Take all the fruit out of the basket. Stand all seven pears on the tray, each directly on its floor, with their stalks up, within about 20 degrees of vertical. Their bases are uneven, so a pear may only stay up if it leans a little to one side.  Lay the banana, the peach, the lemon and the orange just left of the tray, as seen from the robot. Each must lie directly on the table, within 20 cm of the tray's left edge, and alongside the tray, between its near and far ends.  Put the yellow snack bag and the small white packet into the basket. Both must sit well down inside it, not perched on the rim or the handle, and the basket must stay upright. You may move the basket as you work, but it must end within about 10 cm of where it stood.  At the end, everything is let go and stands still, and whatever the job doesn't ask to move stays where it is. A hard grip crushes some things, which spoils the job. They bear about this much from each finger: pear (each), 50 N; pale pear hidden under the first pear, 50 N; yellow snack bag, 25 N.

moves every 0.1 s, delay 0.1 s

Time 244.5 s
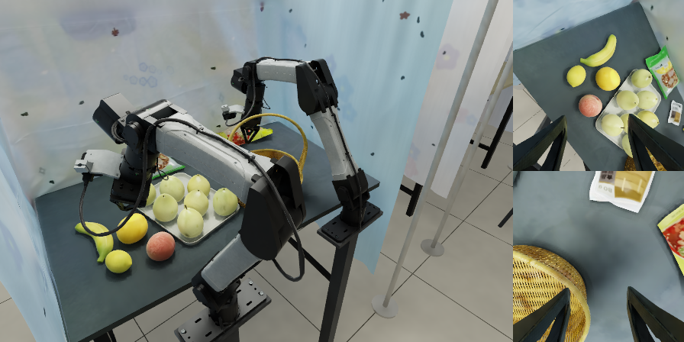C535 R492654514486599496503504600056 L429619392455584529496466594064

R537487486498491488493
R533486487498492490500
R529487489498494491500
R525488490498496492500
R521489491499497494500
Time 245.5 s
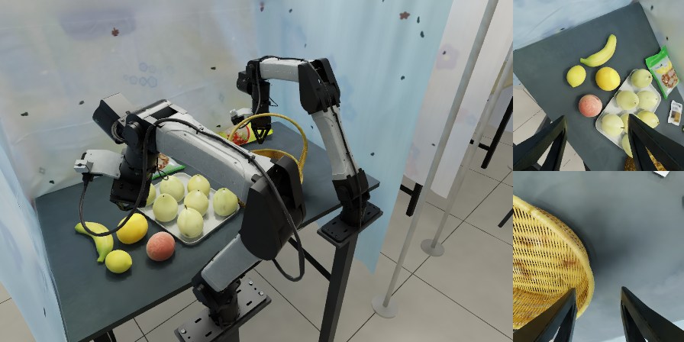C535 R502654511498600492492507599046 L429619392455584529496466594064

R512489494500499497500
R509493496
R505499497
R502502499
R500502499
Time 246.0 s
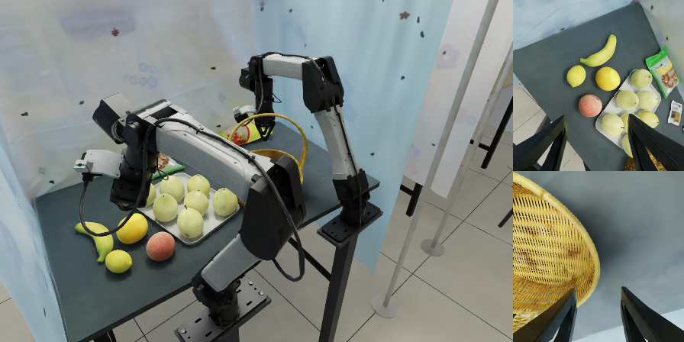C535 R505650510501600493492507599046 L429619392455584529496466594064

hold
R499502501
R498501501
R498501501
hold
R499501501
hold
R499501501
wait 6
R495509504501500502500
R492516507503500503500
R493528506503500503500
R493534504502500503500
R494532503502500503500
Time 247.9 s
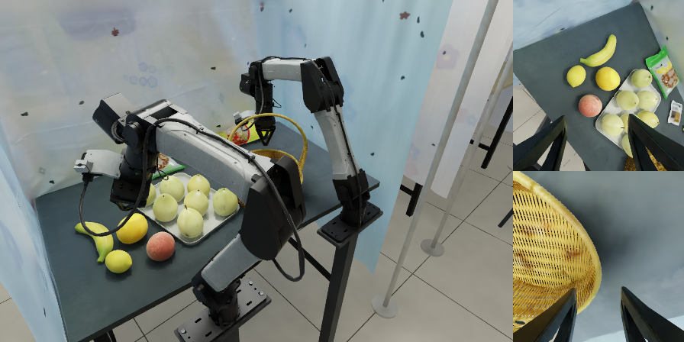C535 R506656509502600491492509599046 L429619392455584529496466594064

R493527504503500503500
R492522504503500503500
R493518503503500503500
R493515502502500502500
R494513501
